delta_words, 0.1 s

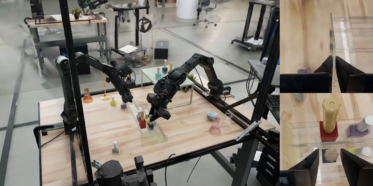R 56 677 981, -55 82 -13, -22 1 98, 30. L -56 705 1193, 48 87 14, 29 -1 -96, 4. Camera 789, 0 48 88, 100 0 0

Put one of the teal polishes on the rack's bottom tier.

R right 4 up 12 away 2 tipaway 0 open 1 L right 0 close 4
